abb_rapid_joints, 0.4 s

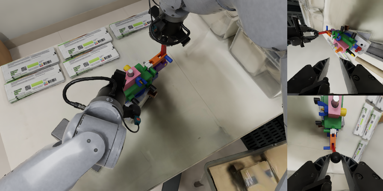R joints 41 -84 -95 -78 73 -17 39, 527 -264 213, 20 0 -98, 94 28 20, 27. L joints 30 -56 -15 -122 48 34 -60, 444 -65 245, 70 -44 -57, -29 55 -78, 27. Camera 117 23 809, 41 -21 -89, -47 -89 0
T_ROB_R: MoveAbsJ [41.2,-83.8,-95.4,-78.0,72.7,-16.7,38.7], vmax, fine, tool0;
T_ROB_R: g_MoveTo 26.7;
T_ROB_L: MoveAbsJ [29.8,-56.2,-14.7,-121.8,48.1,34.2,-59.6], vmax, fine, tool0;
T_ROB_L: g_MoveTo 27.3;

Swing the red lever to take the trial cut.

T_ROB_R: MoveAbsJ [37.5,-76.8,-96.2,-69.6,73.5,-23.7,43.7], vmax, fine, tool0;
T_ROB_R: g_MoveTo 0.0;
T_ROB_L: g_MoveTo 27.5;
